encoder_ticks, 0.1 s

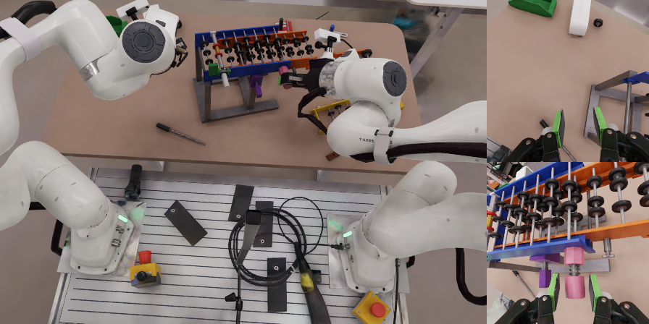R joints 52 -41 -18 -171 -8 177 34, 353 -123 188, 46 54 -70, 24 -84 -48, 39. L joints -34 -48 -9 -154 29 124 -90, 343 214 260, 55 15 -82, 52 -83 19, 38. Camera -258 -27 1010, 40 1 -92, 6 -100 1
2634,1583,1838,104,1952,4058,2439,39,1657,1504,1950,299,2377,3462,1020,38

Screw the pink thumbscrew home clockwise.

2630,1571,1840,100,1951,4051,2438,38,1651,1509,1940,302,2376,3451,1032,46
